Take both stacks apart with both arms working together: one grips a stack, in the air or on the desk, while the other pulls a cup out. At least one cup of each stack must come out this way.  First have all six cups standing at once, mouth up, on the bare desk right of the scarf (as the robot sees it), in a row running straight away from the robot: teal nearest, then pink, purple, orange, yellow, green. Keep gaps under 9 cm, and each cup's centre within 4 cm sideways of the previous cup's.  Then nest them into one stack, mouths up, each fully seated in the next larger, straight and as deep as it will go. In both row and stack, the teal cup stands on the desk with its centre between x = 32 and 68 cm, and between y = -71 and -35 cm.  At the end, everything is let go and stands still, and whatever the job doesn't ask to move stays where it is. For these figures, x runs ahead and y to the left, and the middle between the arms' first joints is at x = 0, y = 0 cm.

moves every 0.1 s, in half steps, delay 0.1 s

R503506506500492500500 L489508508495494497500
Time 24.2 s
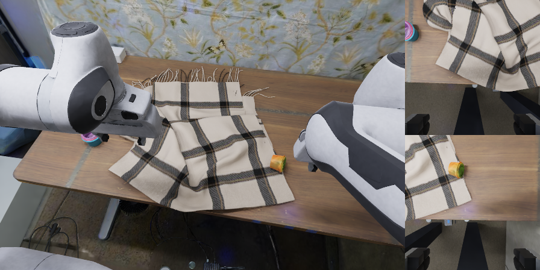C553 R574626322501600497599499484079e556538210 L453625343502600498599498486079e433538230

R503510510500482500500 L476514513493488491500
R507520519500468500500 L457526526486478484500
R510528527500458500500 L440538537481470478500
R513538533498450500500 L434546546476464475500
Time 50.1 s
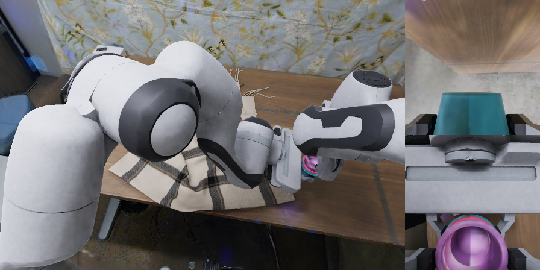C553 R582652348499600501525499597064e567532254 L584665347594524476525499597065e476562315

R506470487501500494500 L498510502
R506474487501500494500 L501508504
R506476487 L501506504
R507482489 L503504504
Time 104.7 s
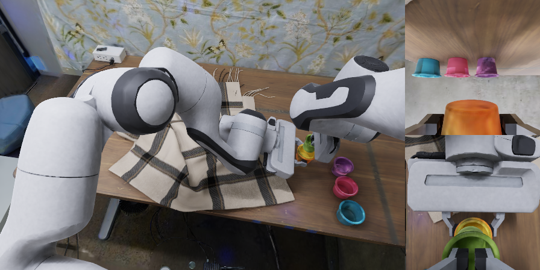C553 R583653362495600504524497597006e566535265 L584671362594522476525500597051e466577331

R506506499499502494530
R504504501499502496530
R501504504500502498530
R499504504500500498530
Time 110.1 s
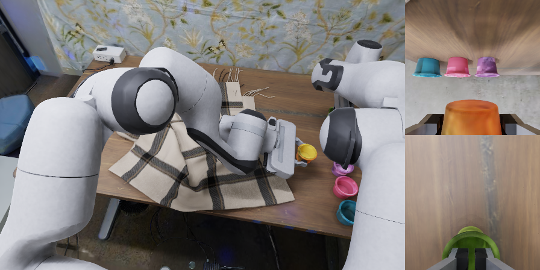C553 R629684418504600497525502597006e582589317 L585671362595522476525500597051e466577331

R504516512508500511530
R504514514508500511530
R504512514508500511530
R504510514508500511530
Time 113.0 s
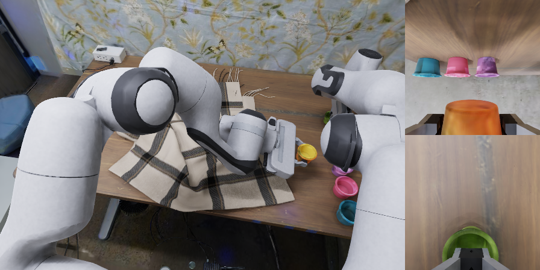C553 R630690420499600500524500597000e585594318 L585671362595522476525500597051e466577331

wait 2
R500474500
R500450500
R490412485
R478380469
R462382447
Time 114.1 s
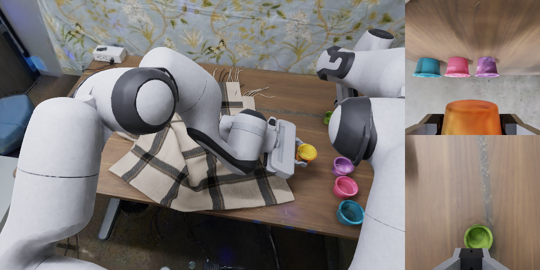C553 R625671416498600502524499597000e581577312 L585671362595522476525500597051e466577331

R438454400500502498500
R437458398500502498540
R435460396500502498540
R435464394499500496540
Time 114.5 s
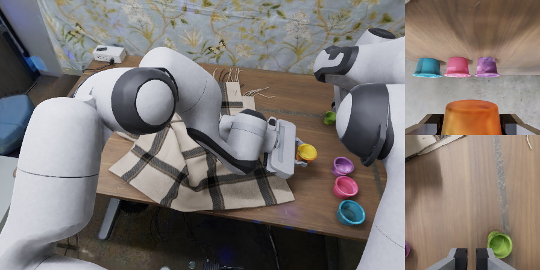C553 R617665407497600502525499597019e577564305 L585671362594522476525500597051e466577331

R433468394501500496540
R433474392501500496533
R431480392501500496521
R430484391
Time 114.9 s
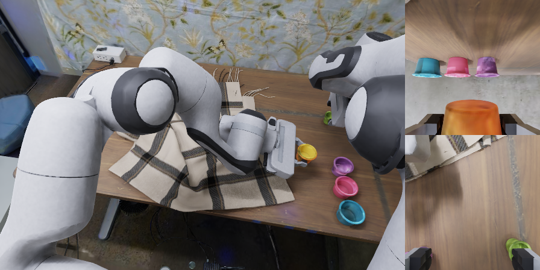C553 R609662396496600502525499597076e573554297 L585671362594522476525500597051e466577331

R431486392
R429486393
R429486395
R429486395
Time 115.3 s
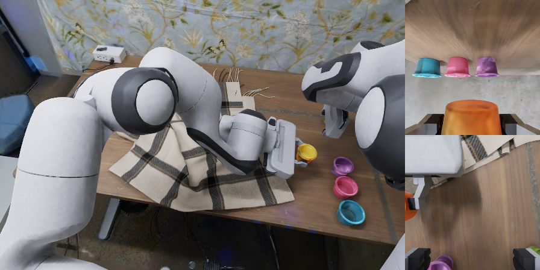C553 R601661385496600502525500597077e570547289 L585671361594522476525500597051e466578331

R429486395
R429488395
R431488398
R446488417
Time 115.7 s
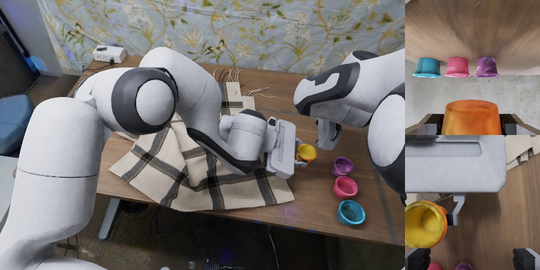C553 R592661374496600501526500597077e568542281 L585671361594522476525500597051e466578331

R453488426
R458490433
R468492446
R476492457
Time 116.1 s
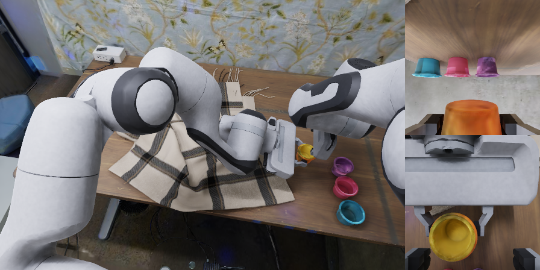C553 R587660367496600501526500597077e566539275 L584671361594522476525500597051e466578331

R481492466
R486494472
R486494474
R487508476
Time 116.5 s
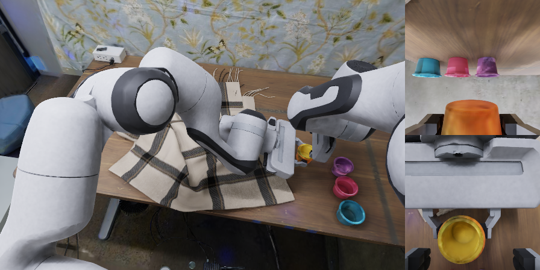C553 R586660365496600501526500597077e566538273 L584671361594522476525500597051e466578331

R487516476
R491524479
R496522484
R499522490
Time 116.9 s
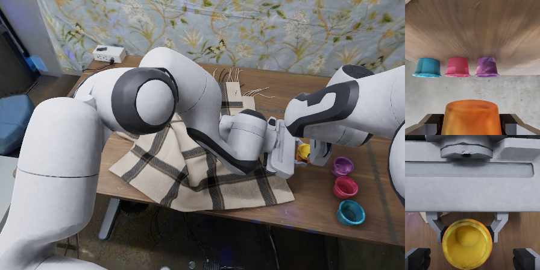C553 R584661364498600503525498597077e566537272 L584671361594522476525500597051e466578331

R499524492
R499528494
R499532496
R500536498
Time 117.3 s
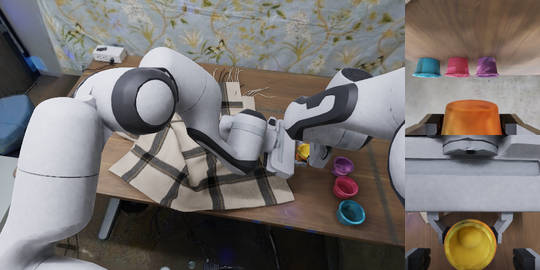C553 R584662363498600503525498597077e566537273 L584671361594522476525500597051e466578331

R500532498
R500528500
R500522500
R500520500
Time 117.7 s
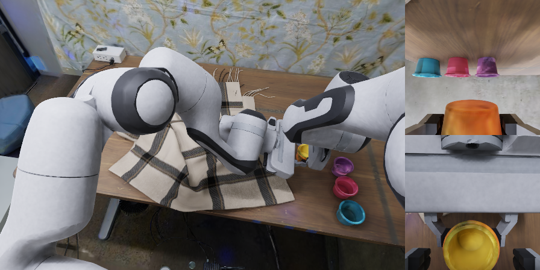C553 R584664363498600503525498597077e566538274 L584671361594522476525500597051e466578331

R500518500
R500518500
R502516500
R502512500
R504506501
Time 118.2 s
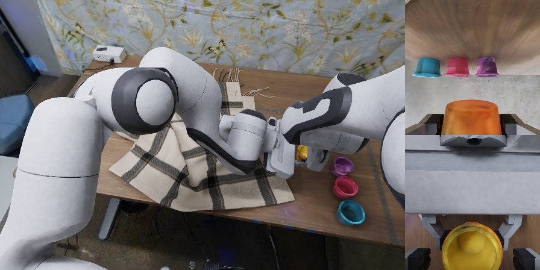C553 R583666362498600502524498597077e566538275 L584671361594522476525500597051e466578331

R502502502
R502498502
R501496504
R500496502
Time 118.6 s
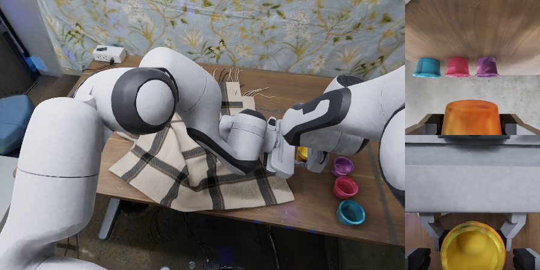C553 R584667362498600502525498597077e566539276 L584671361594522476525500597051e466578331

R498496502
hold
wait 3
R500498498500500502495
R500498498500500502495
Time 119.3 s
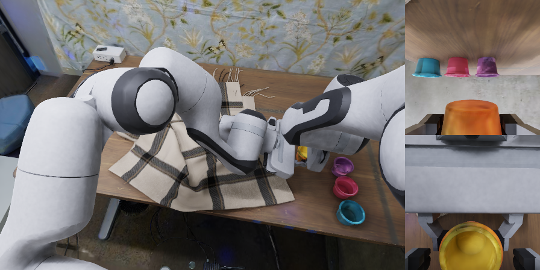C553 R584667363498600503525498597076e566539276 L584671361594522476525500597051e466578331

R500498498500500502494
R500498498500500502494
R500498498500500502494
R500498498500500502496
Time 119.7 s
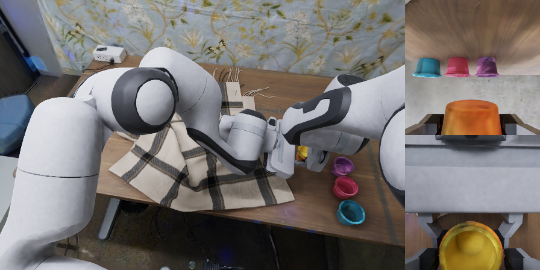C553 R584667363498600502525498597060e566539276 L584671362594522476525500597051e466578331

hold
hold
R500502500
R498504500
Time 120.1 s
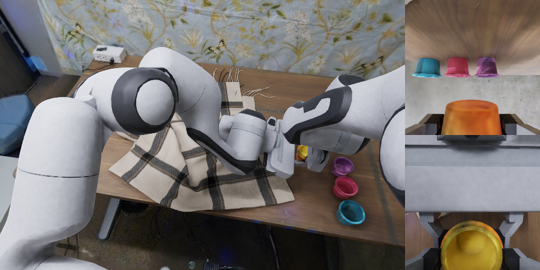C553 R584667363497600502525498597055e566539276 L584671362595522476525500597051e466578331

R498504500
R498504500
R500504500500500500495
R500504500500500500495
R500504500500500500495
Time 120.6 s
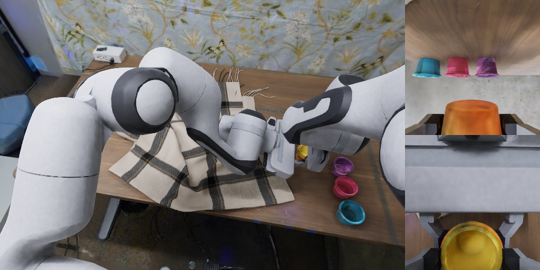C553 R584667363497600503525498597054e566539276 L584671362595522476525500597051e466578331

R500504500500500500507
R500504500
R500504500
R500504500
R500504500
R500504500
R500504500
R500504500
R500504500
R500504500
R500504500
R499480496
R501454494
R501428494
R503404492
R501410492
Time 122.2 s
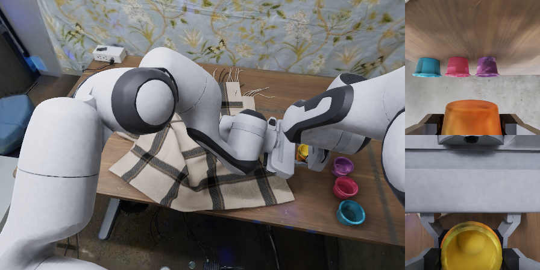C553 R584665363497600503525498597054e566538274 L585671361595522476525500597051e466578331

R501428492
R503450490
R505468489
R504478487
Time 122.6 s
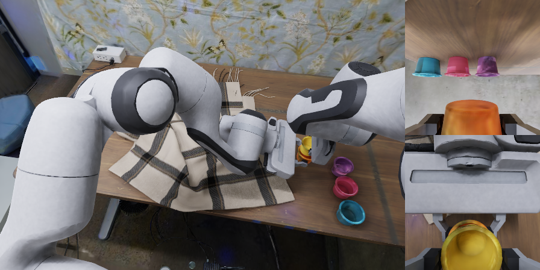C553 R584657363495600504525497597054e566536269 L585671361595522475525500597051e466578331

R504478487
R505478489
R505480491
R503486494
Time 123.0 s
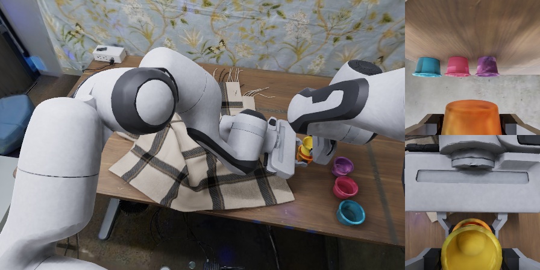C553 R584656362496600503524498597054e566536268 L585671361595522475525500597051e466578331

R501494496
R499502496
R498506498
R498506498
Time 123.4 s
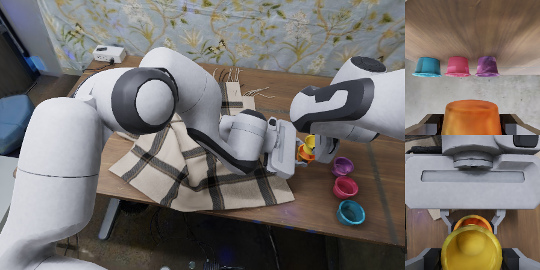C553 R584654362497600503525498597054e566535266 L585671361595522476525500597051e466578331

R498504502
R498504502
R499502504
R499502504
R499502504
R499502504
R501502504
R501502504
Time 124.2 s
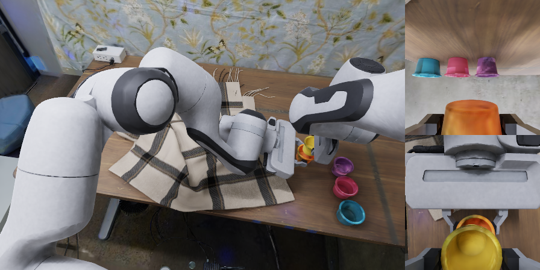C553 R584654361497600502525498597054e566535266 L585671362595522476525500597051e466578331

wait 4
R516502510
R529502518
R553500533
R571500549
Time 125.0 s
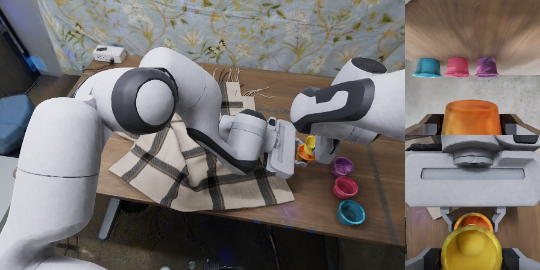C553 R586654362497600503526498596054e566535267 L585671362595522476525500597051e466578331

R585500559498496498500
R591502562496496499500
R592506564494496501500
R588508567494494501500
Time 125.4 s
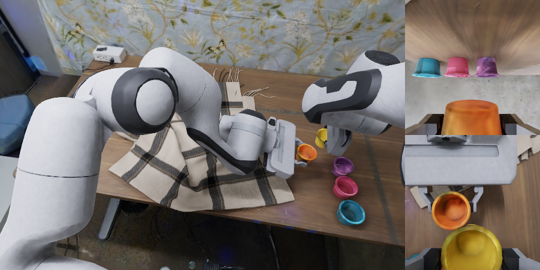C553 R597653368500600504527496596054e568537272 L585671362595522476525500597051e466578331

R582512569494494503500
R577518574495494505500
R571524579495496505500
R566530582497496506500
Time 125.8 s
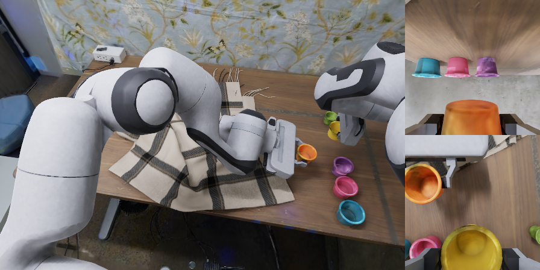C553 R609654377502600503527497596054e571542281 L584671362595522476525500597051e466578331

R562536584497496506500
R558538587497496508500
R554540587497496510500
R555540589497496510500
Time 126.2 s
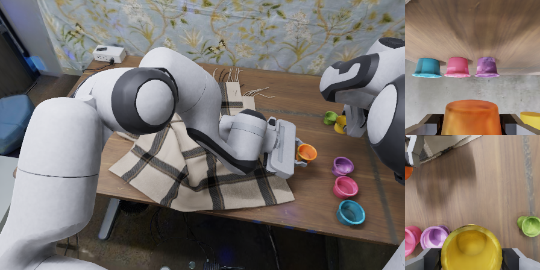C553 R618659387504600501526498596054e574549291 L585671362595522476525500597051e466578331

R548552582500498512500
R541562575500498512500
R526578557502498512500
R514588541502496512500
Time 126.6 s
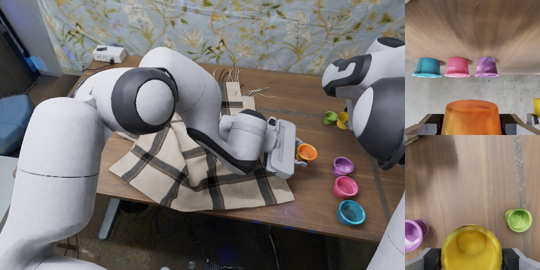C553 R626666396505600499526499596054e578559301 L585671362595522476525500597051e466578331

R506566527502496514500
R501560522504496514500
R501550520506498511500
R500546518506498511500
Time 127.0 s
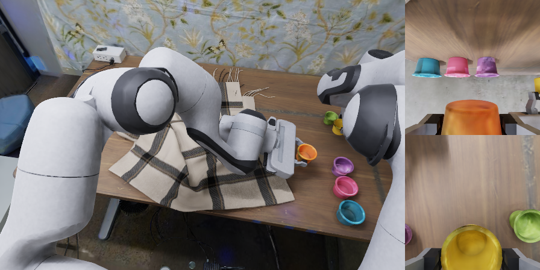C553 R627678398505600498526501597054e580567307 L585671362595522476525500597051e466578331

R500536516506498511500
R498532516506498511500
R500528516506498513500
R500524516506498513500
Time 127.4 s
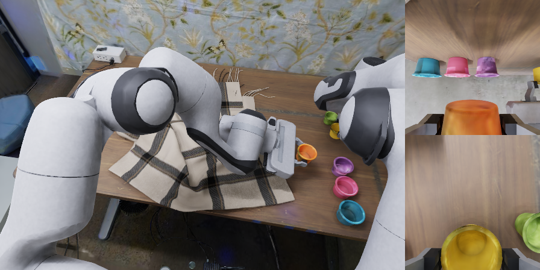C553 R627684398505600497525501597054e581570309 L585671362595522476525500597051e466578331

R500522516506498513500
R500520516506500511500
R500520516508500511500
R500520516508500511500
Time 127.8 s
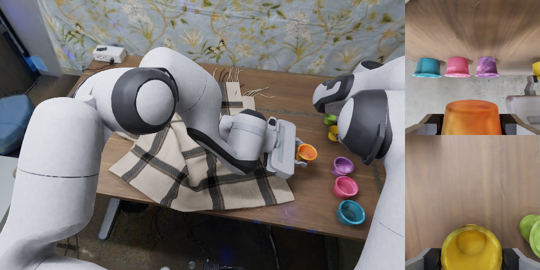C553 R627687398505600497525501597054e582572310 L585671362594522476525500597051e466578331

R500520516506500511500
R500514514506498511500
R500508514506498511500
R500502516506500511514
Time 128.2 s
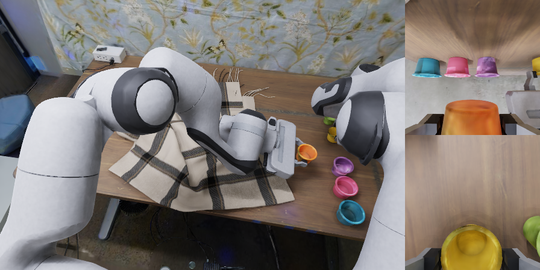C553 R627690398505600498525501597054e582573310 L585671362594522476525500597051e466578331

R500500514506500511512
R500502514506500511508
R500502512504498512500
R501502506503498508500
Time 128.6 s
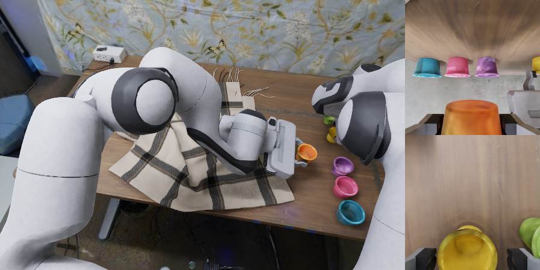C553 R627690400502600500526500597065e583574310 L585671362594522476525500597051e466578331

hold
hold
R494498499
R494498499
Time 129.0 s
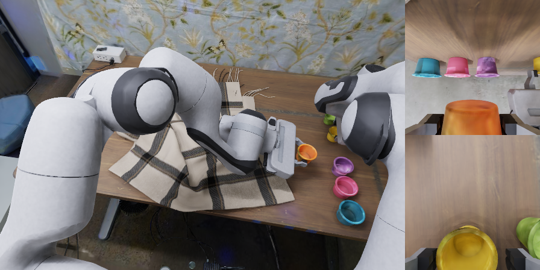C553 R627690400499600501525499597063e584575310 L585671362594522476525500597051e466578331

hold
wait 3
R500470498
R500442498
R486402484
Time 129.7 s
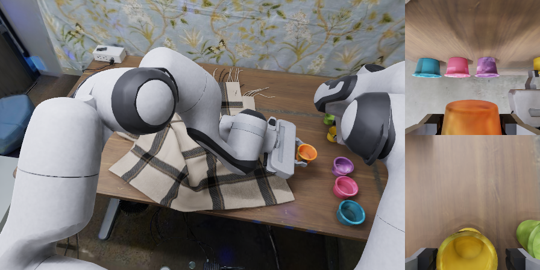C553 R627689401499600501525500597063e584574310 L585671362594522476525500597051e466578331

R472370470
R455374450
R440392430500502498500
R432420417
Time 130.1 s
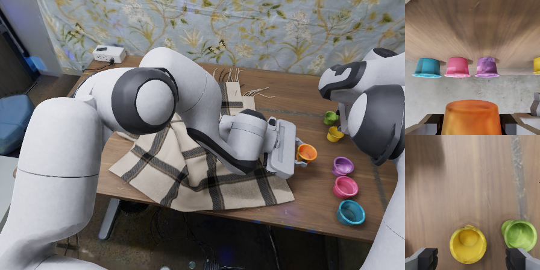C553 R624674401497600502524499597063e582566305 L585671362594522476525500597051e466578331

R431440409
R431454409499504496460
R431458411499504494460
R431466409501504494460
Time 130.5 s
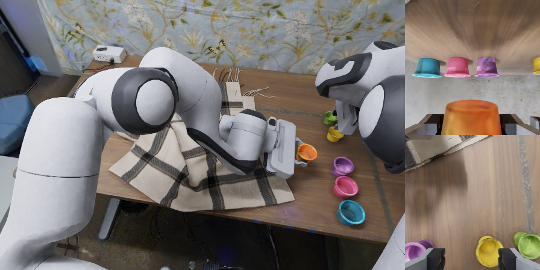C553 R613665392495600501524500597039e577554296 L585671362594522476525500597051e466578331

R429472409501504494473
R427478409501502494494
R427484407501502492500
R425486409503502492500
